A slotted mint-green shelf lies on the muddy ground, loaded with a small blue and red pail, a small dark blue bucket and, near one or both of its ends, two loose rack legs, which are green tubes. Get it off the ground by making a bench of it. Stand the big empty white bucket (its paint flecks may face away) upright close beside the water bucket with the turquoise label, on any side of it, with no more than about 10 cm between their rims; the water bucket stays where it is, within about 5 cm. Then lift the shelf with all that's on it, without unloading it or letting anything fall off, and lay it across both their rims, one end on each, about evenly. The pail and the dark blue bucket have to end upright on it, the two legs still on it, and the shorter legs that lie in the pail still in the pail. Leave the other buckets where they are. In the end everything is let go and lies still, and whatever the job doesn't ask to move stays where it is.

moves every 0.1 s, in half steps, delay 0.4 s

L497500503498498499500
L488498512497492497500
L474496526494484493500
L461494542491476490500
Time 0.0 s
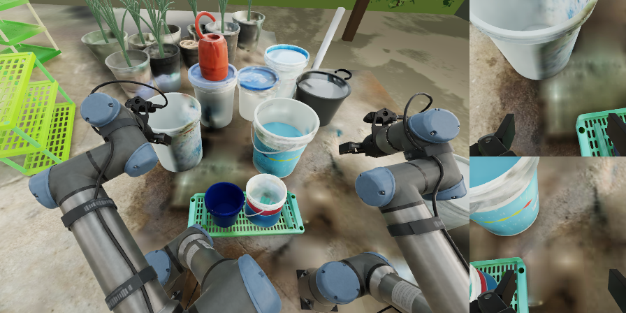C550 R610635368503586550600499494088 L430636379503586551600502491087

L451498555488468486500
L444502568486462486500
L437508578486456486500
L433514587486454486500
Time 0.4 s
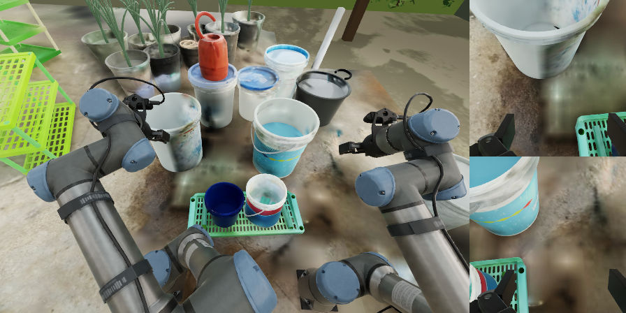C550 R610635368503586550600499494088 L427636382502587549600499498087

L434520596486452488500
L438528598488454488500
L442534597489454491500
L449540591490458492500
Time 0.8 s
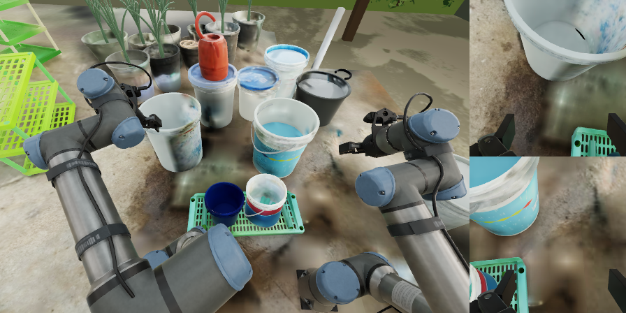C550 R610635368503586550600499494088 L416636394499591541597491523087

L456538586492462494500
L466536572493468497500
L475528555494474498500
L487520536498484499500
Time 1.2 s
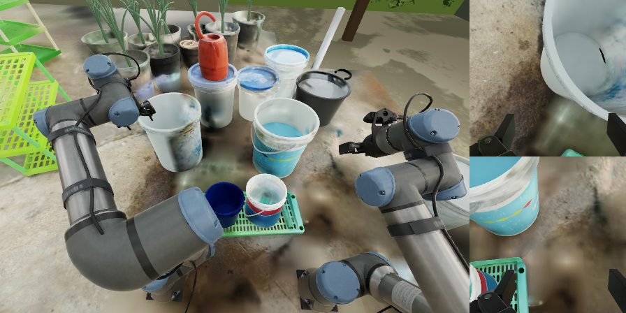C550 R610635368503586550600499494088 L405642412495594533585487551087

L495508517
L500502506
hold
hold
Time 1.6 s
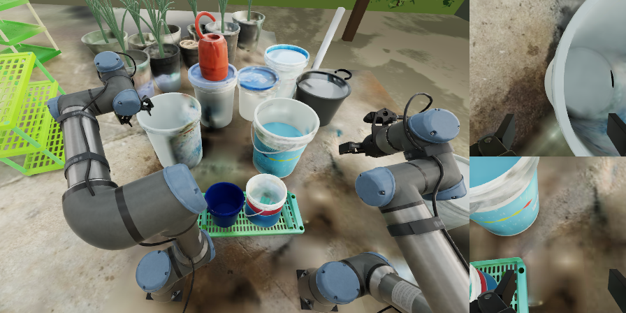C550 R610635368503586550600499494088 L399648424491596527573488568087

hold
L499512502500502500488
L498524506500502500488
L497530507498500499488
L496526509
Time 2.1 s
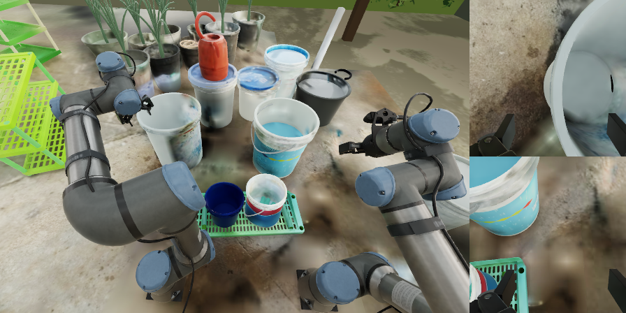C550 R610635368503586550600499494088 L398649425490596527571488569087

L498518506
L498518506502500501488
L498518504500500500488
L498520506500500500488
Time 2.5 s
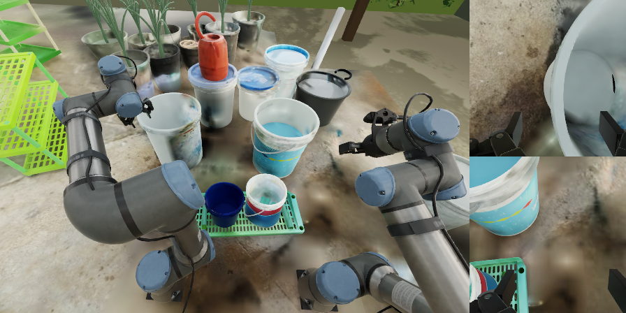C550 R610635368503586550600499494088 L398653427491596526572488569075

L498516506
L498516504
L498514504
L498512504
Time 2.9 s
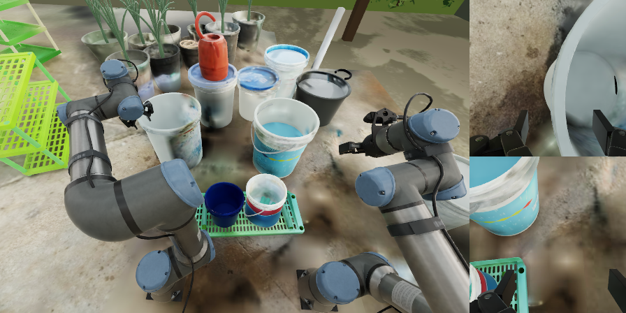C550 R610635368503586550600499494088 L397656427491596527572488569064

L498510504
L499508502
L499508502500500500491
L499506502500500500491
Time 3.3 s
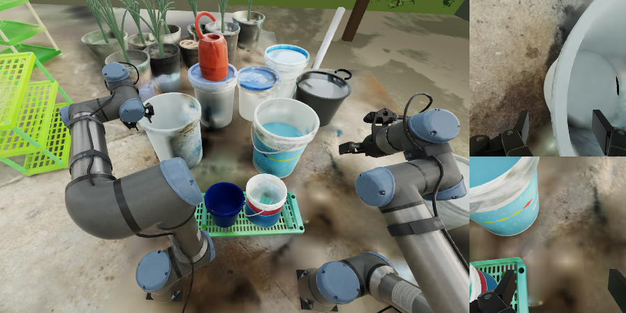C550 R610635368503586550600499494088 L397659428491596527572488569063

L499508502500500500491
L499508502
L499508502
L499506502
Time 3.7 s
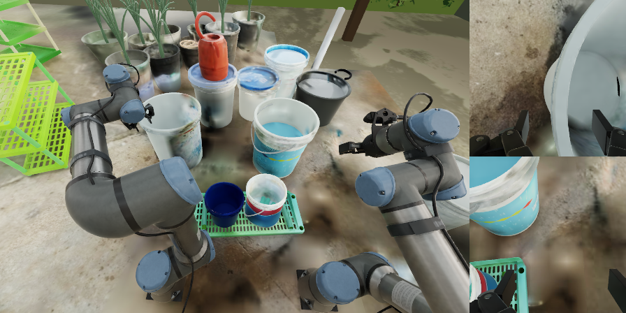C550 R610635368503586550600499494088 L397660429491596527572488569059

L499506502
L499506502
L499506502
L499504502
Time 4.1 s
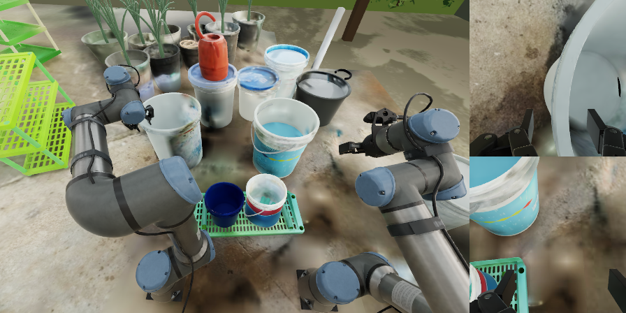C550 R610635368503586550600499494088 L397662429491596527572488569054

L501504503
L502504501
L500506500
L499506502
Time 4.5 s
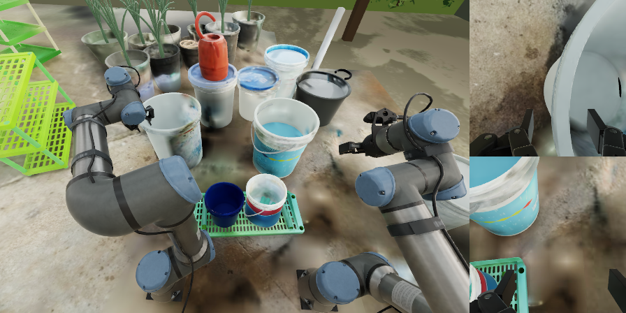C550 R610635368503586550600499494088 L396663429491596527572488569054

L499504502
L499504502
L500502500500500500460
L500500500500500500460
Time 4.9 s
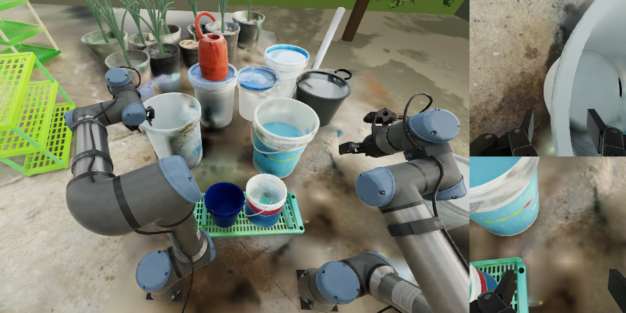C550 R610635368503586550600499494088 L397664429491596526572488569054

L500500500500500500460
L500500500500500500463
L500500500500500500480
L500500500500500500481
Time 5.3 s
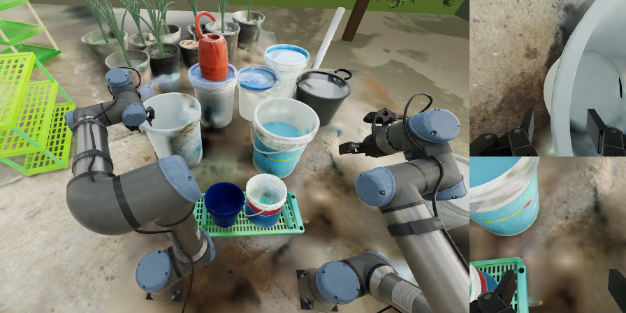C550 R610635368503586550600499494088 L397664430491596527572488569046

L500500500500500500481
L500500500500500500481
hold
hold
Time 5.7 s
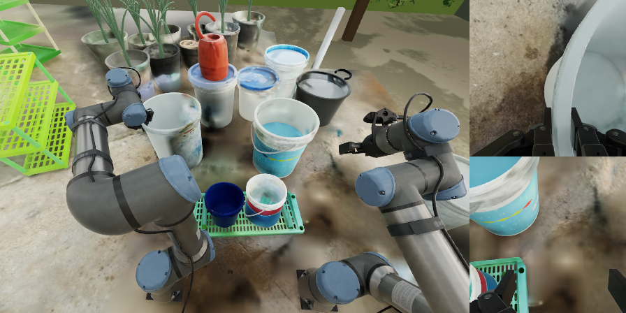C550 R610635368503586550600499494088 L396664430491596526572488569019

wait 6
L500488500
L500476500
L499464502
L499462502
L499462502
L500462500
L500462500
L500474500
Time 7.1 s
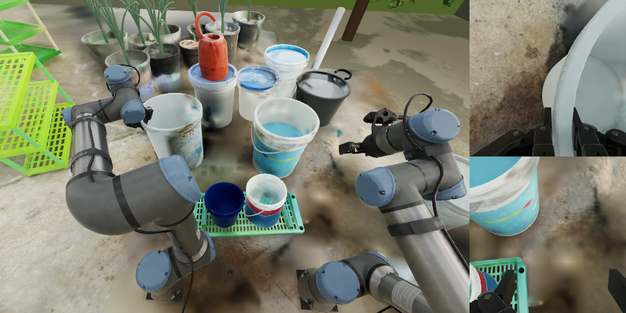C550 R610635368503586550600499494088 L396661430491596526572488569019

L500486500
L499492502
L499492502
L499494502
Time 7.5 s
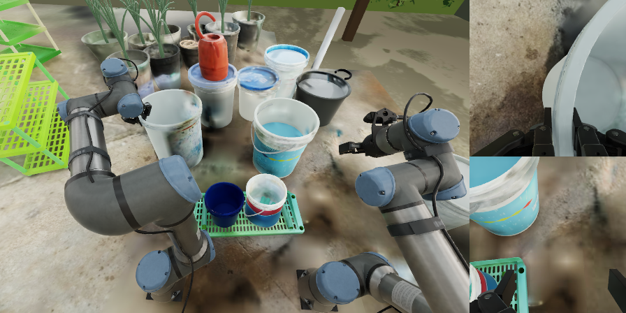C550 R610635368503586550600499494088 L396656430491596526572488569019

hold
hold
hold
L532500502
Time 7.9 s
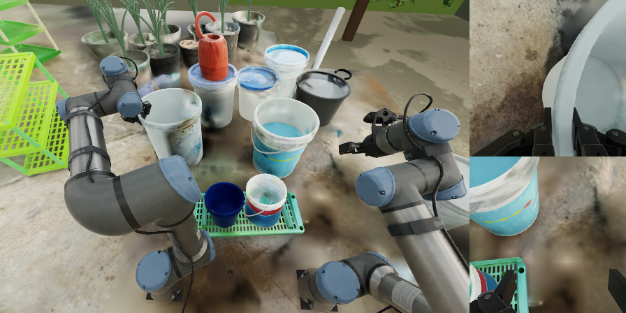C550 R610635368503586550600499494088 L396655430491596526572488569019

L611500505
L705500501
L759502487
L744502470
L672502468
L579502481
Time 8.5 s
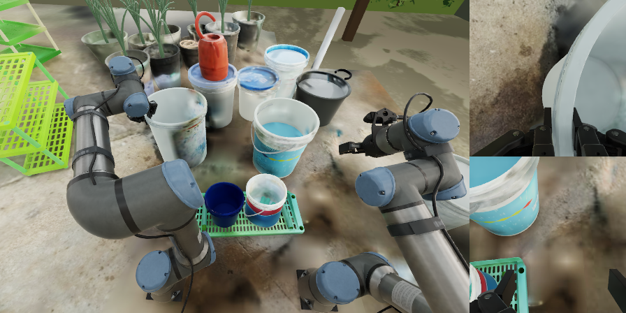C550 R610635368503586550600499494088 L408654430490596526572488569019

L518502494
L499504497
L499504497
hold
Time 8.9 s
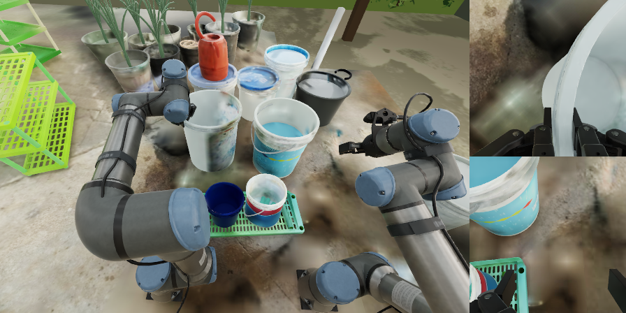C550 R610635368503586550600499494088 L447654426491596527572488568019

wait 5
L500508500
L500514500
L499516502
L499514502
L499514502
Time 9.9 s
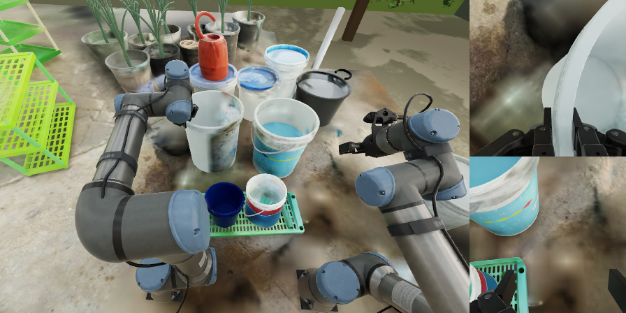C550 R610635368503586550600499494088 L448654426490596526572488569019

L499514502
L499512502
L501512503
L502512501
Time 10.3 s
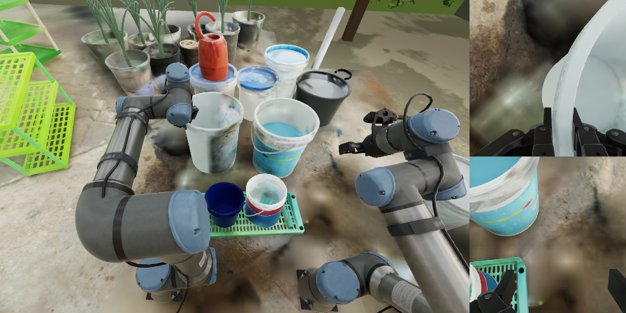C550 R610635368503586550600499494088 L448657426490596526572488569019

L501510503
L502508501
L501506503
L502508501
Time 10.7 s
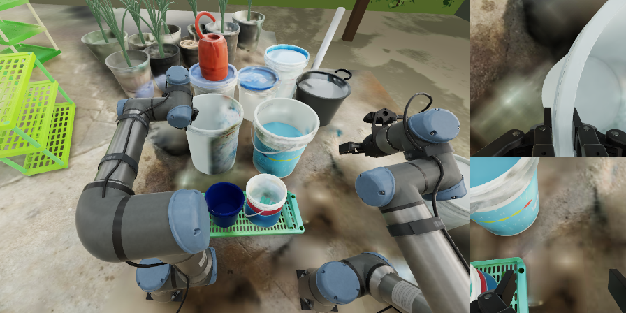C550 R610635368503586550600499494088 L448659426490596526572488569019

L501506503
L502508501
L501506503
L502508501
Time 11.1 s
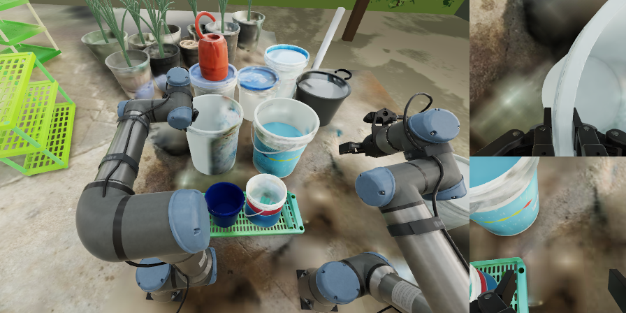C550 R610635368503586550600499494088 L448660426490596526572488569019

L501506503
L502508501
L501506503
L502508501
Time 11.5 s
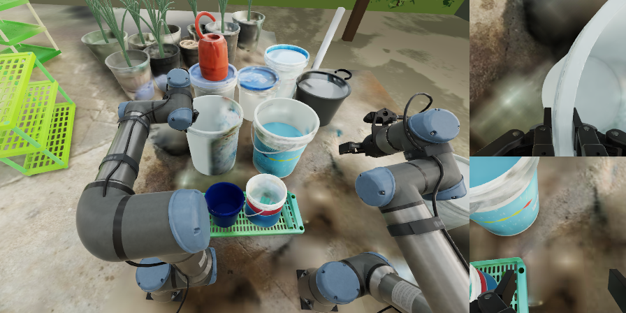C550 R610635368503586550600499494088 L448661426490596526572488569019

L501506503
L502506501
L502506501
L502504501
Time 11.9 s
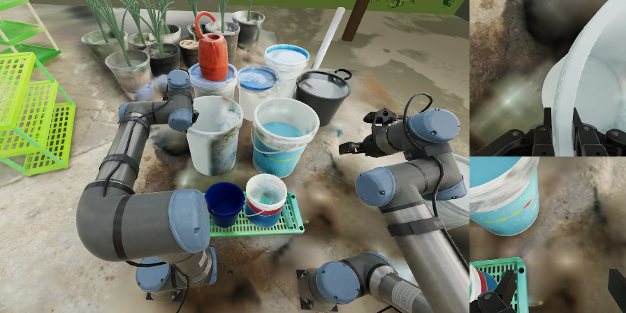C550 R610635368503586550600499494088 L448662426490596526572488569019

hold
hold
hold
hold
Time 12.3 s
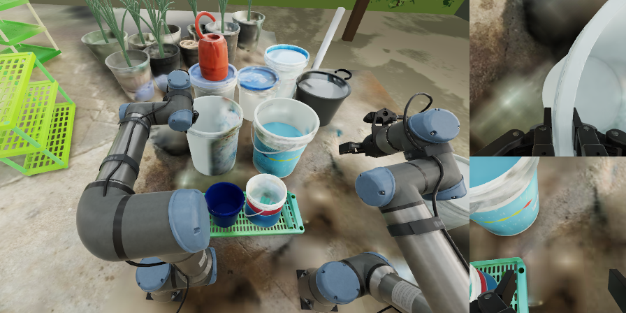C550 R610635368503586550600499494088 L448663426490596527572488569019

L502502501500500500526
L500500500500500500527
L500500500500500500527
L499498497500500500517
L500488496
L501476492
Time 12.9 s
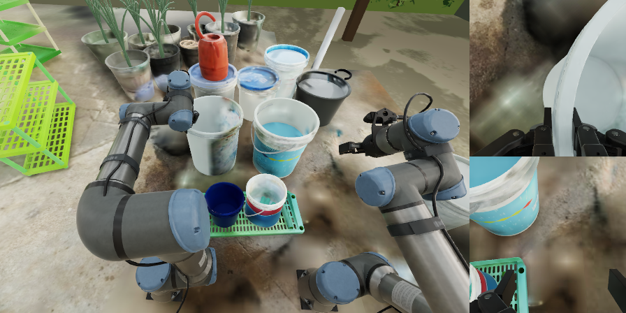C550 R610635368503586550600499494088 L448663426490596527572488569023

L502466490
L502470490
L501470492
L501470492
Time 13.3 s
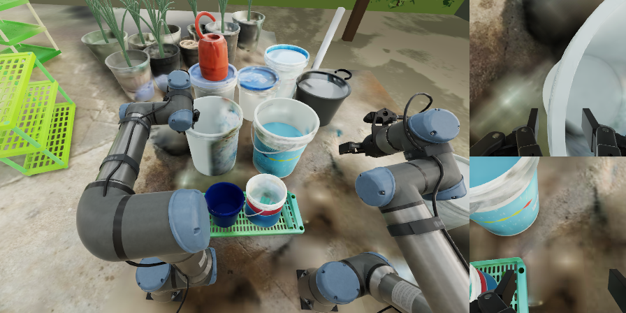C550 R610635368503586550600499494088 L449662425491596526572488569045

L502466490
L502468490
L498468488
L495468487
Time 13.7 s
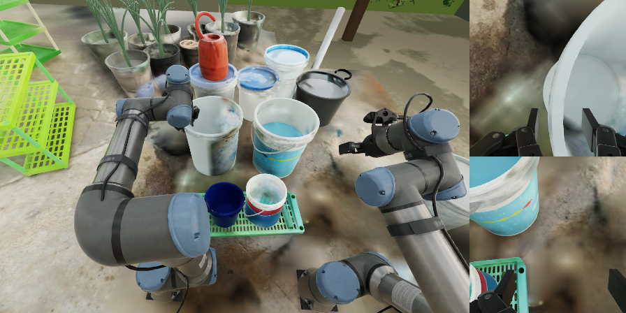C550 R610635368503586550600499494088 L449657424491596526572488569045

L493468486
L491472490
L494484493
L495494496
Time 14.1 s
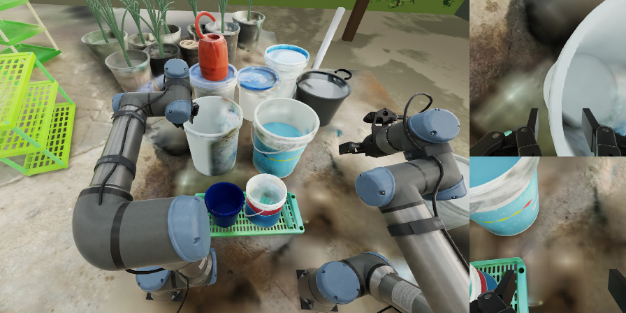C550 R610635368503586550600499494088 L449651422491596526572488569045

hold
hold
hold
L497504492500502500500
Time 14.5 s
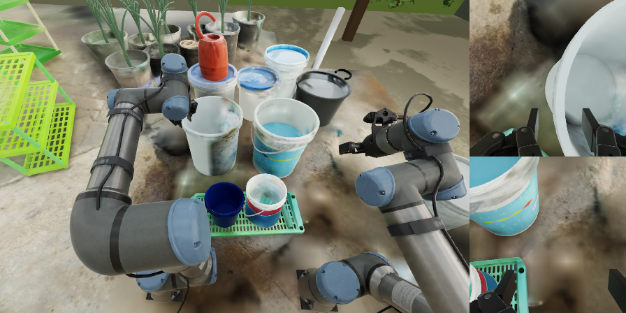C550 R610635368503586550600499494088 L448647421491596527572488569045

L494518472497508501500
L490538440492516503500
L488562408489524506500
L488580384487532505500
L489600365485538505500
L495614351483542504500
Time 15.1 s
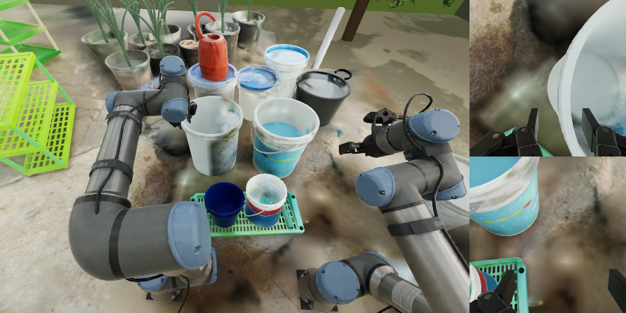C550 R610635368503586550600499494088 L448649417491596526574489566045

L501628342482544501500
L505634342483544499500
L509636348483542499500
L516634357486540498500
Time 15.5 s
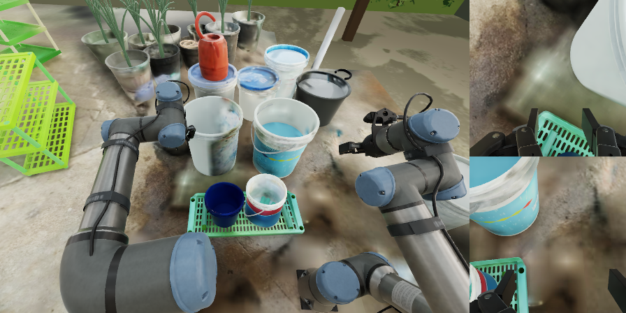C550 R610635368503586550600499494088 L446665396493598519586497550045

L519624376488536497500
L517608397491532496500
L515584424494524498500
L508552454496514498500
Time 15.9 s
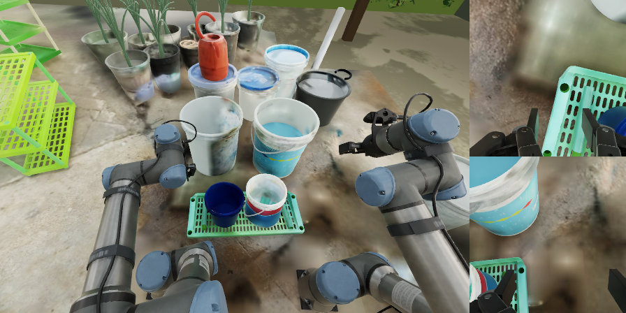C550 R610635368503586550600499494088 L447690367496600509597501524045

L504522480498506499500
L500506494
L501500498
hold
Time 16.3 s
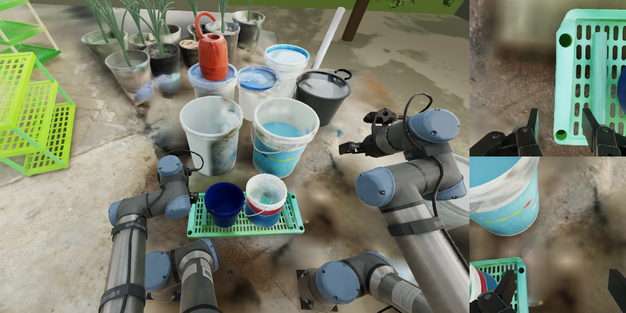C550 R610635368503586550600499494088 L450708349500600504600500506045

hold
hold
R487536505493498501500
R453626513477494503500
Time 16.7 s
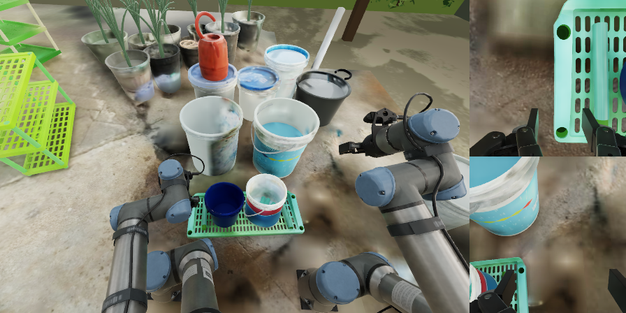C550 R610635368503586550600499494088 L450710347500600503600500504045

R413740505457488504500
R393820471443486502500
R431716467461490501500
R446706436461492499500
R460688418464494498500
R464692409462494497500
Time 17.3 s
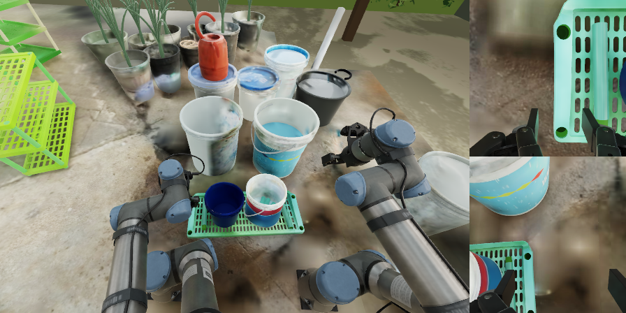C550 R600663369500594535600500499088 L450710347500600503600500504045

R488580456483498499500
R498520490
hold
hold
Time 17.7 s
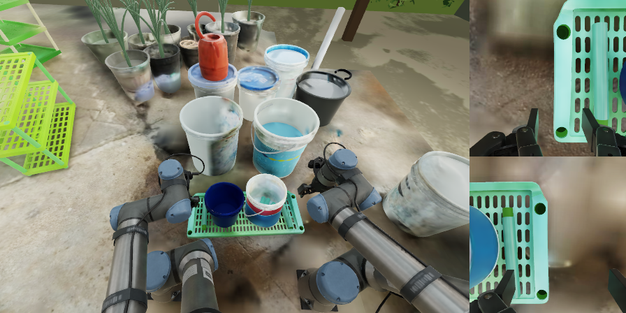C550 R590704357500600508600500504088 L450710347500600503600500504045

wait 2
R496510505500500500486 L502512505
R492520510500500500486 L502522510
R491528511500500500487 L503530514
R491526511 L504528512
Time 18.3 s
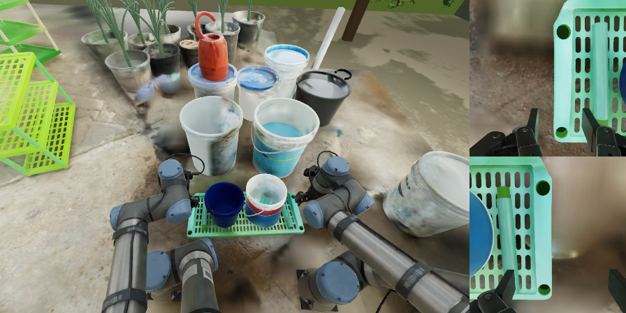C550 R589710353500600504600500505088 L450710347500600503600500504045

R491528511500500500485 L505530513
R488528512498500499486 L505530513
R488530512498500499487 L504530512
R491526511 L504528512
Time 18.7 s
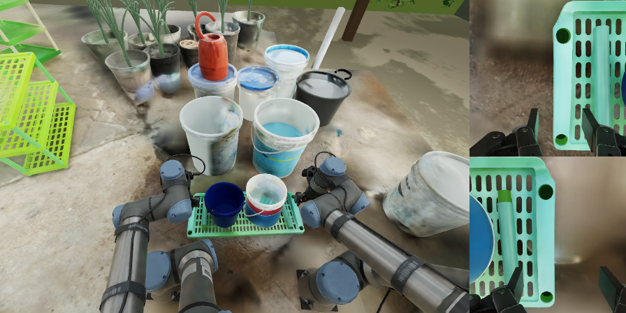C550 R588714355499600504600500505074 L451713349500600503600500504045

R491528511500500500485 L504530510
R492528510500500500485 L504530510
R492530510500500500487 L504532510
R492528510 L502528510
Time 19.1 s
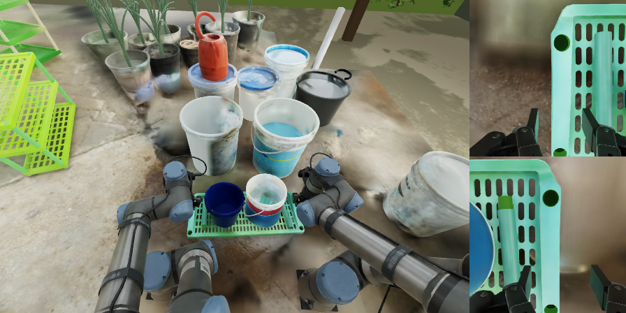C550 R586719357500600503600500505059 L452718352500600503600500504045

R495518507 L502518505
R497516503 L501516503
R500518500 L502520501
R499524502 L502524501
